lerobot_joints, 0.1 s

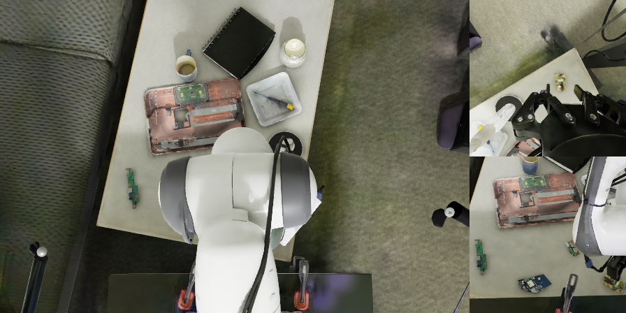R joints 5 65 -8 -132 8 188 -56, 315 -82 82, -19 -16 -97, -74 67 3, 63. Camera 265 20 1470, 15 0 -99, 0 -100 0
{"j1.pos": 5.0, "j2.pos": 65.0, "j3.pos": -7.5, "j4.pos": -132.4, "j5.pos": 8.5, "j6.pos": 187.8, "j7.pos": -56.3, "grip.pos": 72}

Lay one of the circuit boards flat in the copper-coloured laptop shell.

{"j1.pos": 6.4, "j2.pos": 67.6, "j3.pos": -7.9, "j4.pos": -131.5, "j5.pos": 9.8, "j6.pos": 190.4, "j7.pos": -54.7, "grip.pos": 72}
